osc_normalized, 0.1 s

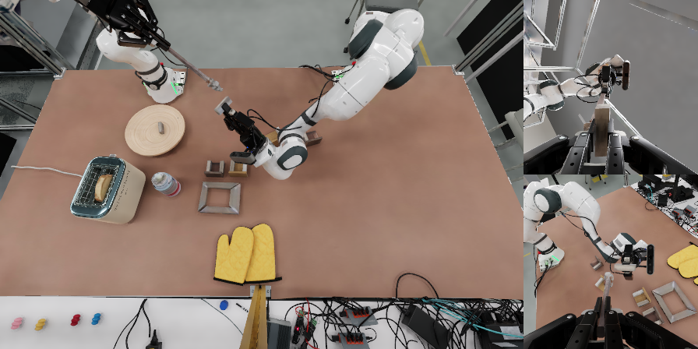R 335 -225 559, 10 67 -73, 92 -35 -20, 8. L 410 -94 405, -34 -58 74, 38 64 67, 17. Camera 828 28 931, -35 -1 -94, 0 100 -1

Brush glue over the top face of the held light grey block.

[0.041, -0.004, -0.013, 0.017, 0.021, 0.026, 1.00, 0.000, 0.000, 0.000, 0.000, 0.000, 0.000, 1.00]
